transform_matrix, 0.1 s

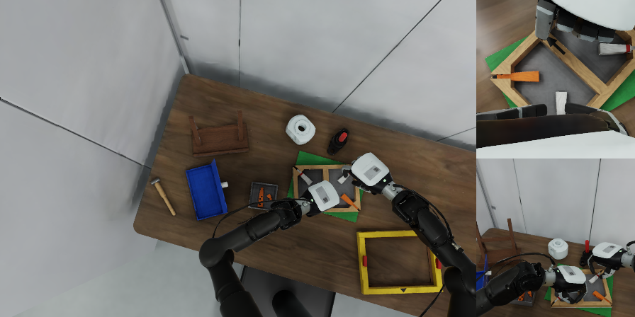R 504 25 60, -31 20 -93, 50 87 3, 22, tips -54 131 169, -50 172 166, -38 120 98, -57 127 97, -78 130 93. L 387 88 29, -37 -21 -90, 50 -87 0, 0, tips 56 143 167, 54 163 160, 42 123 105, 60 125 99, 80 126 100. Camera 303 350 1218, 14 4 -99, 27 -96 0
right matrix: -0.809 0.500 -0.308 0.504 0.457 0.866 0.205 0.025 0.369 0.025 -0.929 0.060; gripper: 0.022; thumb: -0.054 0.131 0.169; index: -0.050 0.172 0.166; middle: -0.038 0.120 0.098; ring: -0.057 0.127 0.097; little: -0.078 0.130 0.093
left matrix: 0.785 0.497 -0.370 0.387 0.448 -0.868 -0.215 0.088 -0.428 0.002 -0.904 0.029; gripper: 0.000; thumb: 0.056 0.143 0.167; index: 0.054 0.163 0.160; middle: 0.042 0.123 0.105; ring: 0.060 0.125 0.099; little: 0.080 0.126 0.100

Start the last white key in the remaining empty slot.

right matrix: -0.752 0.577 -0.318 0.489 0.513 0.816 0.266 -0.014 0.413 0.037 -0.910 0.063; gripper: 0.028; thumb: -0.054 0.132 0.169; index: -0.050 0.171 0.166
left matrix: 0.776 0.495 -0.391 0.381 0.454 -0.869 -0.199 0.091 -0.438 -0.023 -0.899 0.020; thumb: 0.057 0.142 0.167; index: 0.053 0.163 0.160
